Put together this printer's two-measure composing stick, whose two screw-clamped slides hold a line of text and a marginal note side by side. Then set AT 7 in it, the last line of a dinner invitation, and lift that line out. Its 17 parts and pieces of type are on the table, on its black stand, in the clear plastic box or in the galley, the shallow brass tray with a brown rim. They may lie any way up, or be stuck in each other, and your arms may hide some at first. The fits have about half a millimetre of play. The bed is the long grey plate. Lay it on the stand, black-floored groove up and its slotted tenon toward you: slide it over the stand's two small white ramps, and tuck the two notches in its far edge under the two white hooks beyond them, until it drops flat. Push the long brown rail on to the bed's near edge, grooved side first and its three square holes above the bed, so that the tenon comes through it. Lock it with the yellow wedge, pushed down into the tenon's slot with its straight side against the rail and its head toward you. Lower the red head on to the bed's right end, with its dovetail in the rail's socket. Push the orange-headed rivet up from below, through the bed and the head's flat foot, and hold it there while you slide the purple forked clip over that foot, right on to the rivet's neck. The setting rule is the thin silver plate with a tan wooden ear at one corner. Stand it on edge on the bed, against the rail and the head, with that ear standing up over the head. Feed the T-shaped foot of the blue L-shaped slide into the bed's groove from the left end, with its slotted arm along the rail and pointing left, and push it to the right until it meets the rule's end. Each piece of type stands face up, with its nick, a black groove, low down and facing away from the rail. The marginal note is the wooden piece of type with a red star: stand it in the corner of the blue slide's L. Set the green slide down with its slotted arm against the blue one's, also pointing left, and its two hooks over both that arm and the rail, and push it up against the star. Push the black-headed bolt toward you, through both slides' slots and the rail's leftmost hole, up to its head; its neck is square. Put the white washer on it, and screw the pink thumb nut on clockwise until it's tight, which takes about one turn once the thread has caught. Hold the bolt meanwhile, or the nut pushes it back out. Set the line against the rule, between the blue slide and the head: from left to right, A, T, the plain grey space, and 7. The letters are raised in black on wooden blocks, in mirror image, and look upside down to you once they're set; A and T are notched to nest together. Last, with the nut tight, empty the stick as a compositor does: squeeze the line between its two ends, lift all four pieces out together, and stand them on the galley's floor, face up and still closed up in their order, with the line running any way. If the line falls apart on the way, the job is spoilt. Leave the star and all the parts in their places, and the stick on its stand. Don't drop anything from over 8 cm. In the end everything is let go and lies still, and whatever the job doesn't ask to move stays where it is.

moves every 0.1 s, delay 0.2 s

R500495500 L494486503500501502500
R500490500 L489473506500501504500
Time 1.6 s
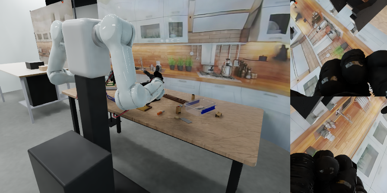C519 R508563546432498573428518433094e484559416 L471567574587506451550486586094e351556520

R500490500 L489472506502501503500
R501491499 L484478507501502506500
R501491499 L477480511500502509500
R501491499 L473476514502502509500
R501494499 L482484509502502506500
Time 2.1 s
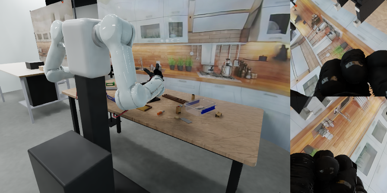C519 R508559546432498573428518433094e485558415 L464556578585514449553491584094e345551524

R508505496495498499500 L482485509502502508500
R516514493491496498500 L477483511500503511500
R522516492490497497500 L473477515502503511500
R516511495493498498500 L482485510502502508500
R517509493492497498500 L482485509501502509500
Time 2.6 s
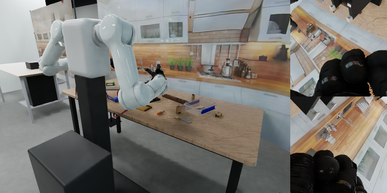C519 R513562544429507570431512429094e489556413 L453547584579528445558500582094e336541531

R522511490490496498500 L477483511500503512500
R528512488489497497500 L474478516502503513500
R518507493493499498500 L484486510502502507500
R519504491493499498500 L484486510502501507500
R523505486490497498500 L477484511500503511500
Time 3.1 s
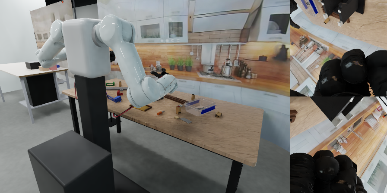C519 R522568539425520563436502423094e500550411 L442538589569542442561510579094e330528540

R531505484489497497500 L475478516501503513500
R531501483489497497500 L475478517502502513500
R531498481488497497500 L474477516502503513500
R532496480488498497500 L474477516501503513500
R531492480489498498500 L474477517502502512500
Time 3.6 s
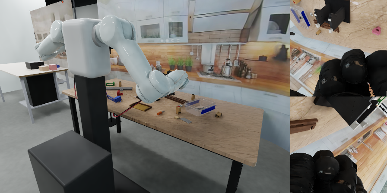C519 R534569531422532553441489420094e508544409 L430530595555555438562523575094e328517546

R529488480490498498500 L474477516502503511500
R530487480490499497500 L475477516501503511500
R521491487493500498500 L483485512501501508500
R523483482491499498500 L476480515501502510500
R528474472487498498500 L463471519501504515500
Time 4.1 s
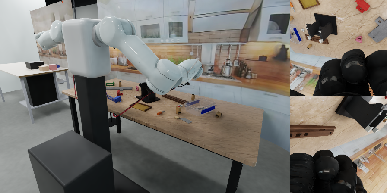C519 R547565522422543544443476422094e518533407 L418520602541566437559533573094e328500553

R532467474489499497500 L467471521502502512500
R524471479491499498500 L476480516501501508500
R519473480491499498500 L479485512500501507500
R516470481492499498500 L488491507500500504500
R514468482493500498500 L497498503
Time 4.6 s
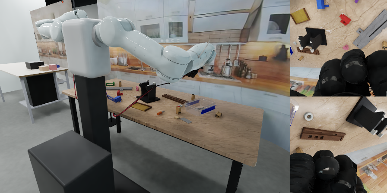C519 R557553509420552531446461426094e525520405 L403508609525572435556543570094e330484556

R513468482493500498500
R511467482493499498500
R508467483494499498500
R507467483494500499500
R504466484494500499500
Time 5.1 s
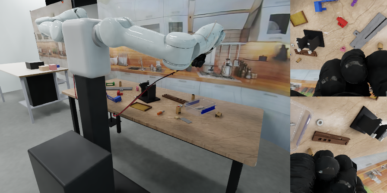C519 R561537500421557522446453430094e529509405 L402508610524572436556544570094e331481556

R502465485494499498500 Le499493497
R501468486494499499500 Le499492497
R502478492 L498498501
R500481495499500499500e501491500
R498483493497499500500e501491500
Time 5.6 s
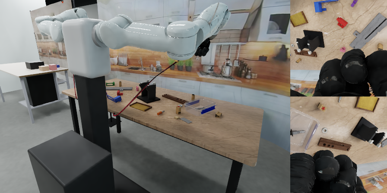C519 R562522492421560515447447434094e531501405 L402507610524572436556544570094e331480555

R499483493
R499485496499500499500
R499489495
R499491498 Le499491497
R499492498499500500500 Le499490496
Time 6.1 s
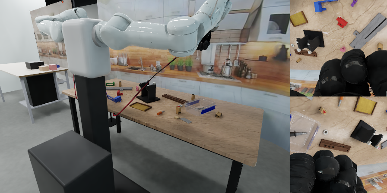C519 R561516489421561512447444436094e531499406 L402508610524572435556544570094e331479555

R499492498
R498491499500500500500e501495500
R499493497e500493500
R501495498
R501498499
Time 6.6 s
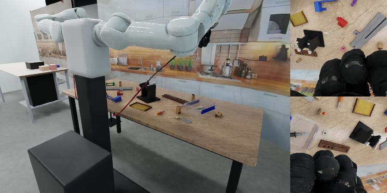C519 R560512488422561511447443437094e532499407 L402508610524572435556544570094e331477555

hold
hold
hold
hold
L504514504504499500500
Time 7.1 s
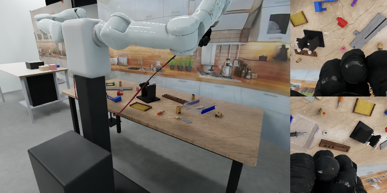C519 R561512488422561511447443437094e532498406 L402508610524572435556544570094e330479554

L508528509508498501500
L509527505506499500500
L509526505508499500500
L510530508511498500500
L514532506511498499500
L511517501505500498500
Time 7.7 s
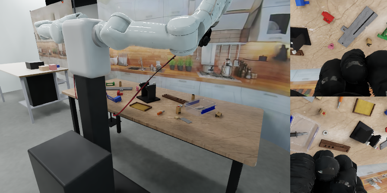C519 R561512488422561511447443437094e532498406 L405522616524583450551533580094e329491554

L511517501506500498500
L509526509512497500500
L511529504510498499500
L511530504511498500492
L511533507513497500492
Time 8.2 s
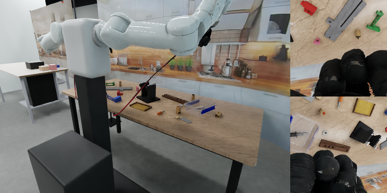C519 R561512488422561511447443437094e532498406 L409534620526591467548517586094e330511553

L509528502509498500500
L508528503510498500500
L509531508514497501500
L508528501509498501500
L509528501504496505500
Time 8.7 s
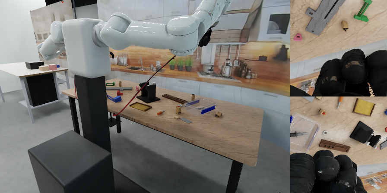C519 R561512488422561511447443437094e532498406 L414548626526596493543495590086e331521548

L510531507504493510500
L509524505503495509500
L508522506502495509500
L509527510503493512500
L511522507502495509500
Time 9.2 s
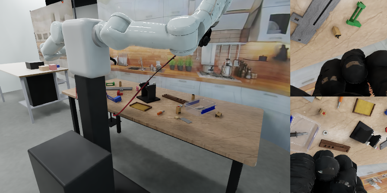C519 R561512488422561511447443437094e532498406 L417562628512599501534495594086e335523551

L514521506502495508500
L511527510503492510500
L513526505501494508500
L513525507501495508500
L513528510502493510500
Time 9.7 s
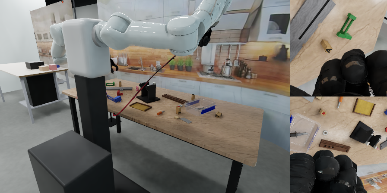C519 R561512488422561511447443437094e532498406 L421576632492600506524496597086e348531557

L513529507501494509500
L514529507502495508500
L512529509502494508500
L512528506501495507500
L510521506501496506500
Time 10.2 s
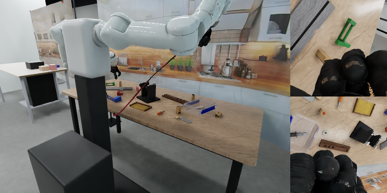C519 R561512488422561511447443437094e532498406 L425591638474596508513495599086e364538559

L508517504500497504500
L507514503500497503500
L505511503501498502500
L505509503501499502500
L503507502
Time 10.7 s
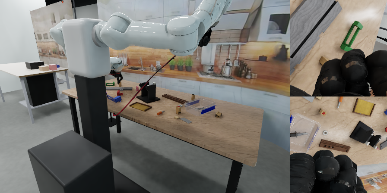C519 R561512488422561511447443437094e532498406 L428599640466594508508494600086e376541560

L503506502500499501500
L503506502501498501500
L504506502501498501500
L504506501
L502502501
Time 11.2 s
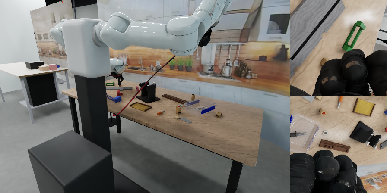C519 R561512488422561511447443437094e532498406 L429603641463593508506494600086e380542560

hold
hold
hold
L495509502501500501500
L491517504
L489518502
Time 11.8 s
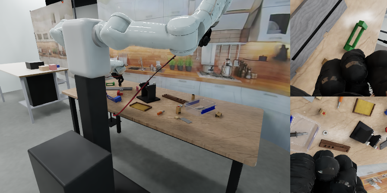C519 R561512488422561511447443437094e532498406 L429604643463593509506493600086e382542559

L493515500
L495513500501500500500
L496512500
L497509499
L499507499
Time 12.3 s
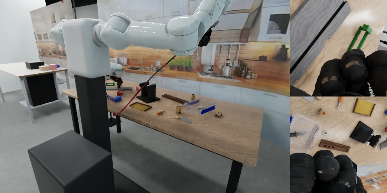C519 R561512488422561511447443437094e532498406 L425611644463592510506492599086e382543558

L500508499
L499509499
L500505499
L500505499
L500507499
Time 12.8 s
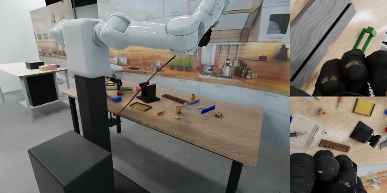C519 R561512488422561511447443437094e532498406 L425614644462592510506492599086e383544558

L500506498
L500506497
L499506497
L499506496
L499506496
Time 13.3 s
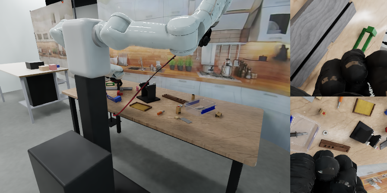C519 R560512489422561511447444437094e532499407 L426614644463592510506492599084e384544558

L499506496
L499506496
L499506496
L499506496
L499506496
L499506496
L499506496
L499506496
R493507512501499499500 L499505496496500500493
R487513524502497499500 L499504495493500500493
R486516522501497499500 L497502496493499501500
R485516524502497499500 L496501498497499501500
R484517526503497499500
R482519528503496499500e502505505
R488513518502497499500e502501503
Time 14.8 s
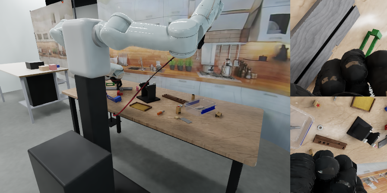C519 R554518500423562511448448432094e532501409 L425615643462593504506499600079e385543558

R489511518502497499500
R487513525504496498500
R482518529504495498500
R487513519503497499500
R487512519503497500500
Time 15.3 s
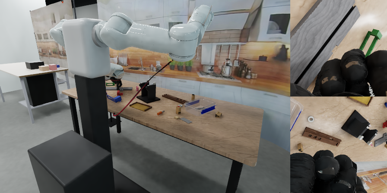C519 R548526512424564511450454426094e534505412 L425615643462593504506498600079e385543558

R486515524504496498500
R481518528505495498500
R486512519503496499500
R486512519503496499500
R485514525505496498500
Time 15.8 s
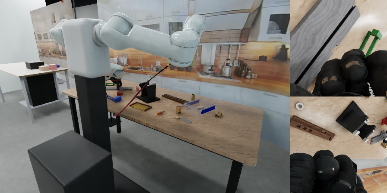C519 R542532523425565511454460421094e534511418 L425615643462593504506498600079e385543558

R481517528505495499500
R487513518503496499500
R487512519503496499500
R486514525505496498500
R482517529506494499500
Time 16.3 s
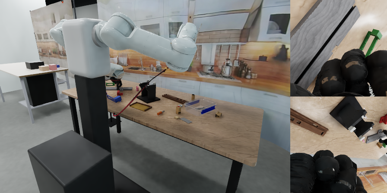C519 R536539534427568511457468416094e535517424 L425615643462593504506498600079e385543558

R488512518504496499500
R488512518503497499500
R486514525505496498500
R481517529505494499500
R488511519503496499500
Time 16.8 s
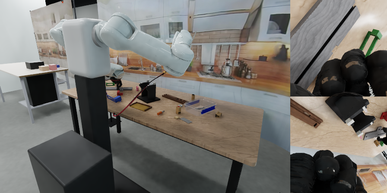C519 R529547548429569512463477410094e533524433 L425615643462593504506498600079e385543558

R488510519504497499500
R487513525506496498500
R482518528505495498500
R488512519503497499500
R487510519504497499500
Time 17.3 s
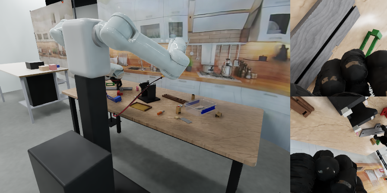C519 R523553559430571513468485406094e531529441 L425615643462593504506498600079e385543558

R487513525505496498500
R481517528505495499500
R488510519503497499500
R488510519503497499500
R487513526505496498500
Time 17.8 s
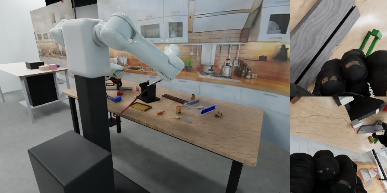C519 R517560569431571513474492404094e528534451 L425615643462593504506498600079e385543558

R482517529505495499500
R488511519503497499500
R488510519502497499500
R486513525504497499500
R482516529504496499500
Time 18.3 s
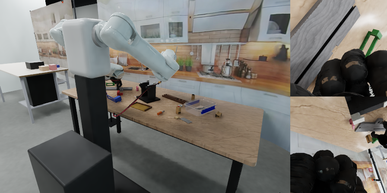C519 R511566581433573515479500402094e523536460 L425615643462593504506498600079e385543558

R488511518502497499500
R489510519503498499500
R488512524504498499500
R484514523502497499500
R488510520502497499500
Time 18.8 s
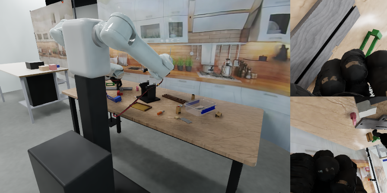C519 R505573593434573516484507402094e518536471 L425615643462593504506498600079e385543558

R493505511
R495504509
R495505510501499499500
R493505510
R494504508501499500500
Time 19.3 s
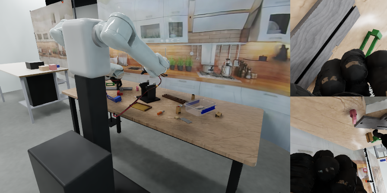C519 R501577600434574516487510401094e513535479 L425615643462593504506498600079e385543558

R495503507
R496503506501499500500
R495503506
R496503506501499499500
R496502505
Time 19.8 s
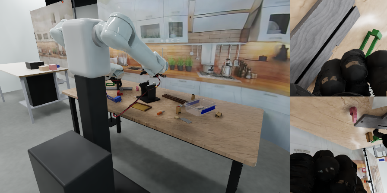C519 R499579603434573517487511401094e511534483 L425615643462593504506498600079e385543558

R497500503
R498500501
hold
hold
hold
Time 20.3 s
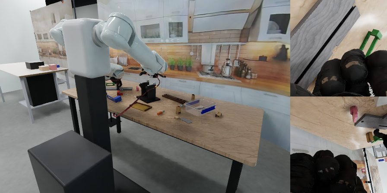C519 R498580604435574517488512401094e509533485 L425615643462593504506498600079e385543558

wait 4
L502500501
L503501501499500500500
L504501501498500500500
L505501500
L507501500499501499495
L508501500500501499495
L506501500500500500495
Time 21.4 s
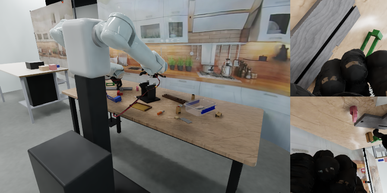C519 R498580604435574517488512401094e509533485 L426616643462592501505501600076e387542559

L505501500
L504500500500501500460
L502500501501501499460
L502500500500501499460
L502500500500500500460
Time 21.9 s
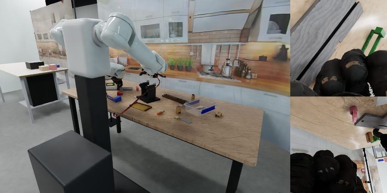C519 R498580604435574517488512401094e509533485 L427616643462593501506501600069e388542559

L502500500500500500460
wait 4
L501499500
L500497500
L500496500
L499495501
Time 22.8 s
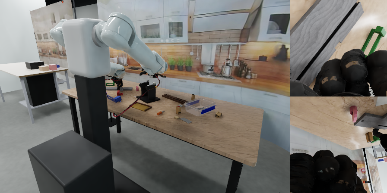C519 R498580604435574517488512401094e509533485 L428616643462593501506501600069e388542559

L499492501
L499489501
L500488502
L500488502
L499492502
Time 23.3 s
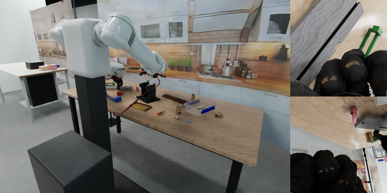C519 R498580604435574517488512401094e509533485 L428613642462593501506501600069e387542559

L499496503
L499498502
L499498502
L500498502
L500498502
L500498501
hold
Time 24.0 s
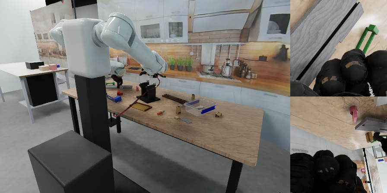C519 R498580604435574517488512401094e510533485 L428611643462593501506501600069e384541560

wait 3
R500481500497501505500 L500480500500503500490
R500462500493501509500 L500461500500505500490
R505448500493502512500 L500448502500508500490
R507447498491503514500 L499444502499510500490
R511462492492503512495 L501450501500509500490
R514473487494503509495 L503458498501507500490
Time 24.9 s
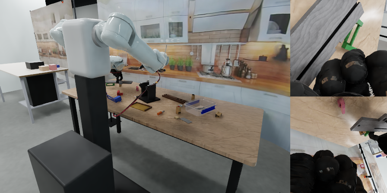C519 R498563603422563508486495401094e512530485 L428592642462592503517503599069e377538563

R516483482493503509500 L506464495500507500490
R510489489496501506500 L504476498500504499490
R511495487496501506494 L509482491500505499490
R513496481494502509494 L516483480499507500490
R519497478493503510500 L521480477499509500490
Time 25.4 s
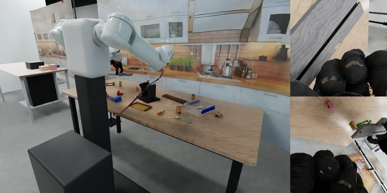C519 R503554595413550504485482403084e516529482 L431575639462592508529503596069e371533566

R512499486495502506500 L513488486499506500490
R511500487495502506488 L514495485500505500490
R512500481494501509488 L519499477499507501490
R518501477493502509500 L526500471499509500490
R513502485495502506500 L518501480499506500490
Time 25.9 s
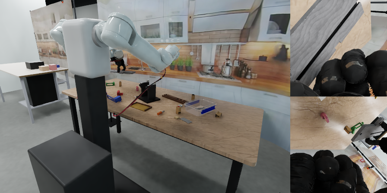C519 R509553586407537502486469406070e519529478 L440570629463592512540505591069e371533566

R512501485495502506500 L517501481499506500490
R514501480493502509500 L520501476499508501490
R519502476493502509500 L526501471499510500490
R513502484495502506500 L517502480499506500490
R514502483495502507500 L516501481499506500490
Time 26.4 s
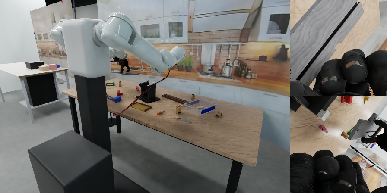C519 R515553578403525500489459409070e522530473 L450570618464592515551506586069e374534565

R516502476494502509500 L521501476499508501490e508498502
R522505472492503509500 L526501470499509501490e511499502
R514504481495502506500 L517500481499506500490
R510508489496502505500 L518500481499506499490
R507514489496501506500 L521500476499507500490
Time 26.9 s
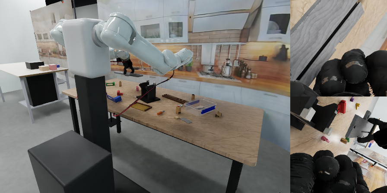C519 R522554568401513502492449414070e524531469 L459571608465592517560508579069e379535565

R508518488495501506500 L526500470499509500490
R505512492497501504500 L518500481499506500490
R502504497 L517501481499506500490
L521501476499507501490e514497501
L525501471499508501490e518497501
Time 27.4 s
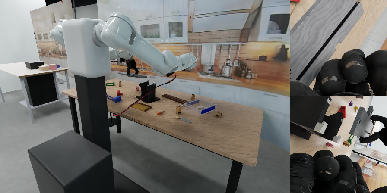C519 R525559564400506502495444417070e524531468 L469571596467592520570509571069e385536564

L517499481500505500490
L517500481499505500490
L521501476499506500490
L525501471499507500490
L516501481499505500490
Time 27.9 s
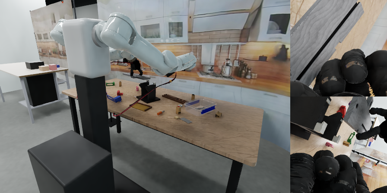C519 R525559564400506503495444417070e524531468 L480571584470593523577510563069e392536564

L517502482499504500490e515495500
L520504479500504501490e519494499
Re504495499 L522503478500505500490
Re504495499 L518502483499504500490
R501502500 L511502490
